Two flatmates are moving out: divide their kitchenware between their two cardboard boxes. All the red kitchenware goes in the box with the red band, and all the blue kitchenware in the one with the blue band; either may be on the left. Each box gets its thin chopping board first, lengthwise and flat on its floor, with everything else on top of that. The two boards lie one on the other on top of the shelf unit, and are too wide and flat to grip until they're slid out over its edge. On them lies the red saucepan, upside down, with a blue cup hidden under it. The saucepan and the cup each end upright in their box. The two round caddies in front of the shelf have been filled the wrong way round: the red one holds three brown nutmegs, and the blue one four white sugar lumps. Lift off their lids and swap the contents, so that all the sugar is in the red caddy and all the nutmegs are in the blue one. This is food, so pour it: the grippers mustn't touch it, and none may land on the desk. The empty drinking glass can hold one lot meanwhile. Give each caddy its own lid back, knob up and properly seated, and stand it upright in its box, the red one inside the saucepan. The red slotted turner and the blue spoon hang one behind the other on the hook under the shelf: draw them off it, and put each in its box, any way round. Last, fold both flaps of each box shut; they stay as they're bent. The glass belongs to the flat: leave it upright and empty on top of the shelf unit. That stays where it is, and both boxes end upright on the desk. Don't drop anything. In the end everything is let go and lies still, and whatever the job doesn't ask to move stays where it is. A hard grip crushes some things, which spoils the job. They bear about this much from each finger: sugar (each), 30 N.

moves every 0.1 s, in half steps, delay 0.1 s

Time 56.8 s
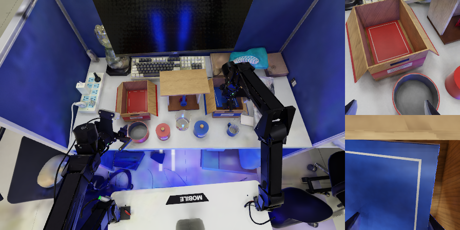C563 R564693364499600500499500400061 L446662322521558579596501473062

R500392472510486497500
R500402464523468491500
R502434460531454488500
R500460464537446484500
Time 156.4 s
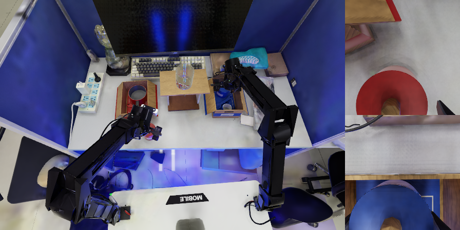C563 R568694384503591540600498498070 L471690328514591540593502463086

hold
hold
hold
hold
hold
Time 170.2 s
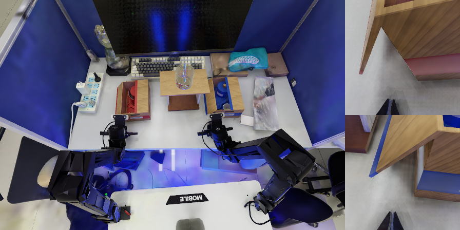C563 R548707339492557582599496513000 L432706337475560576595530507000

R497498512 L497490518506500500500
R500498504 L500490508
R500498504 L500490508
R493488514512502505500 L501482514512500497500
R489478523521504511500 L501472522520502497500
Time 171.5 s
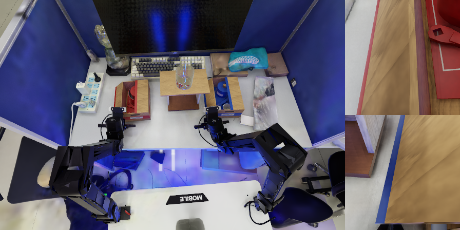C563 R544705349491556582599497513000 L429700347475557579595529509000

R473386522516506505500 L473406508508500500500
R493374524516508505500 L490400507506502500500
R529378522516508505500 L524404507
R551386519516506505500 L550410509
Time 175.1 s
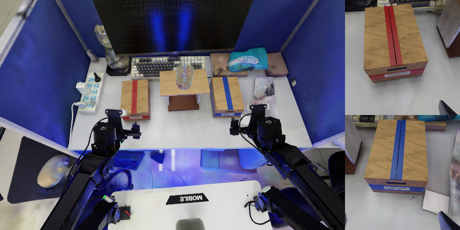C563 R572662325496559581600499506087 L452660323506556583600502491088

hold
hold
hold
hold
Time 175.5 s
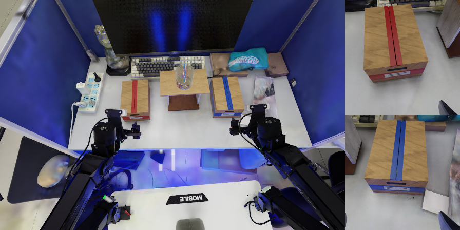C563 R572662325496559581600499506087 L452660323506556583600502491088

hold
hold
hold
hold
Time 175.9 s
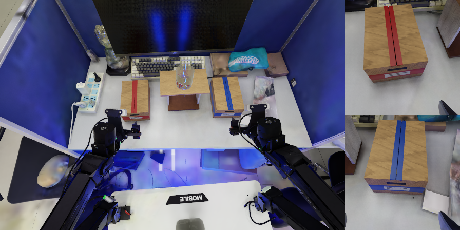C563 R572662325496559581600499506087 L452660323506556583600502491088

hold
hold
hold
hold
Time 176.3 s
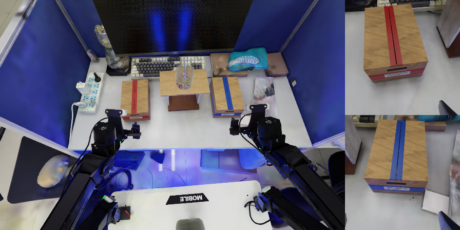C563 R572662325496559581600499506087 L452660323506556583600502491088

done
